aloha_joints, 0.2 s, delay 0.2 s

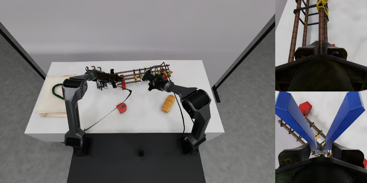R joints 28 109 -64 -45 24 15, 416 -128 172, 62 -1 -78, -62 61 -50, 43. L joints -8 130 -81 -68 40 -49, 467 116 110, 32 -66 -68, -95 -19 -26, 12. Camera -161 3 1003, 51 -1 -86, -1 -100 1
[-0.131, 2.275, -1.412, -1.184, 0.690, -0.862, 0.12, 0.490, 1.905, -1.115, -0.792, 0.425, 0.270, 0.43]

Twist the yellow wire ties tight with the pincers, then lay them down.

[-0.131, 2.275, -1.412, -1.184, 0.690, -0.862, 0.00, 0.477, 1.903, -1.108, -0.636, 0.372, 0.487, 0.00]
